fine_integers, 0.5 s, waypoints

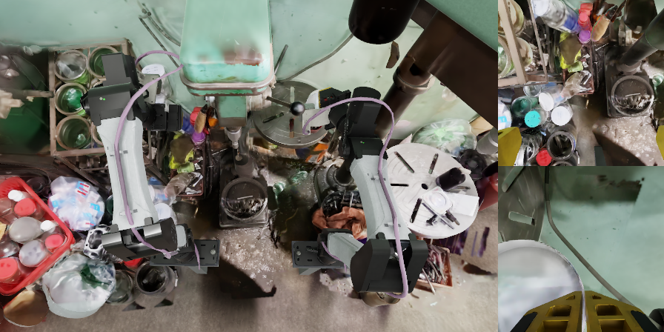R 377 -175 692, 91 29 -30, 25 18 95, 2. L 276 269 704, 51 2 -86, 1 -100 -2, 94. Camera -157 28 1288, 46 0 -89, 1 -100 1
37716,-17455,69229,11337,17249,11862,163,27620,26917,70398,-30087,8,-8255,9440

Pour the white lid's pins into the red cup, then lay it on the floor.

31397,-14993,66039,14312,19948,12272,0,27609,26913,70411,-30088,8,-8259,9440
